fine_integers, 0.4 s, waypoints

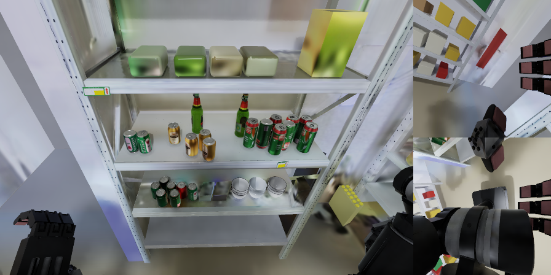R 327 -475 77, 52 1 -85, -85 -3 -52, 81, tips -30 89 163, -6 173 197, -12 198 173, -6 218 145. L 382 467 69, 78 -4 -62, -47 -68 -56, 82, tips -27 -96 160, -5 -182 189, -11 -205 163, -11 -223 134. Base. Camera 105 0 685, 81 -1 -59, 0 -100 1
32716,-47534,7663,-19415,18810,-5353,8055,-3035,8905,16334,-579,17341,19703,-1152,19774,17307,-575,21832,14485,38191,46748,6942,-23542,10430,-11623,8242,-2721,-9593,15953,-489,-18213,18855,-1122,-20477,16341,-1053,-22298,13377,0,0,0

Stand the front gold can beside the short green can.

32718,-47546,7672,-19417,18808,-5357,7975,-3034,8905,16336,-509,17387,19741,-1153,19774,17308,-548,21850,14497,38190,46741,6941,-23536,10425,-11627,8190,-2783,-9551,16002,-468,-18236,18872,-1074,-20522,16370,-1005,-22334,13395,1927,260,100
